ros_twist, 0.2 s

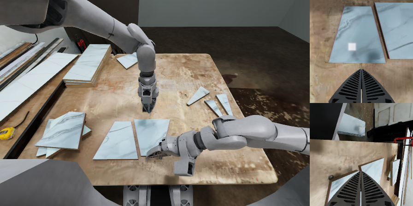R 82 51 72, 6 71 -70, 0 71 71, 0. L 325 58 74, -7 0 -100, 1 100 0, 0. Base. Head 0 48. Camera -107 24 635, 66 0 -75, 0 -100 0

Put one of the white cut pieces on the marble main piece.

right_twist: {linear: {x: -0.012, y: -0.062, z: -0.015}, angular: {x: -0.01, y: 0.02, z: 0.00}}
right_gripper: {position: 0.000}
left_twist: {linear: {x: -0.010, y: -0.070, z: -0.004}, angular: {x: -0.01, y: 0.02, z: -0.01}}
left_gripper: {position: 0.000}
cmd_vel: {linear: {x: 0.000, y: 0.000}, angular: {z: 0.00}}
head: {pan: 0.00, tilt: 0.00}
